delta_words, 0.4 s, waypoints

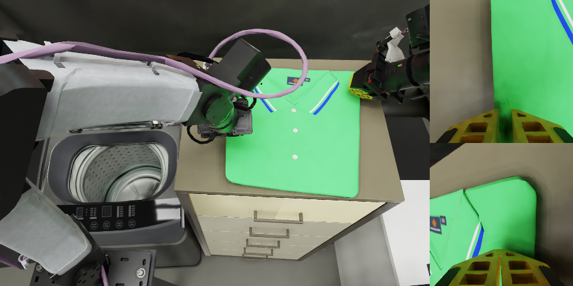R 288 554 428, -50 79 35, 79 58 -19, 0. L 9 526 324, 16 91 39, 99 -15 -5, 9. Camera 573, -4 88 47, 100 4 0

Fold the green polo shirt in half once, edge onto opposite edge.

R right 3 down 2 away 1 tipaway 1 ccw 1 L right 31 up 73 near 5 tipaway 5 cw 2 tipleft 2 close 9
